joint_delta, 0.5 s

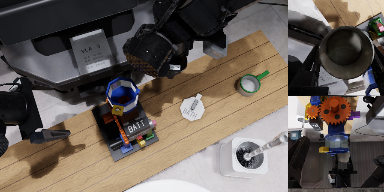R joints 36 87 -26 -25 9 111, 206 -108 378, -2 61 -79, -100 -6 -2, 100. L joints -56 95 -44 15 39 -113, 185 157 371, 0 11 -99, 89 -45 -5, 58. Camera 427 4 912, -33 12 -94, 34 94 0

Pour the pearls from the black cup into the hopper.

R500500500500500500501 L639606664286612360459
